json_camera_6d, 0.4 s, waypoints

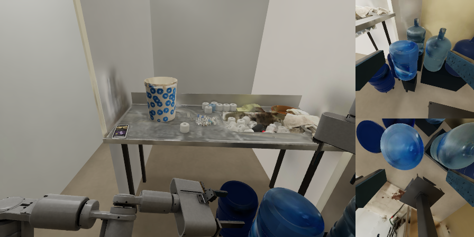R 520 172 566, 0 91 42, 54 36 -76, 94. L 161 273 518, 92 23 31, 20 43 -88, 94. Base. Camera 666, 0 -90 -43
{"right": {"position": [0.520, 0.172, 0.566], "rotation": [0.842, -0.231, 0.487, 0.539, 0.355, -0.764], "gripper": 0.094}, "left": {"position": [0.161, 0.273, 0.518], "rotation": [0.337, -0.875, -0.348, 0.195, 0.427, -0.883], "gripper": 0.094}, "base": [0.000, 0.000, 0.000]}

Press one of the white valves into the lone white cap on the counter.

{"right": {"position": [0.520, 0.172, 0.566], "rotation": [0.842, -0.233, 0.487, 0.540, 0.354, -0.764], "gripper": 0.094}, "left": {"position": [0.161, 0.273, 0.518], "rotation": [0.337, -0.875, -0.348, 0.195, 0.426, -0.883], "gripper": 0.094}, "base": [0.011, 0.000, 0.001]}
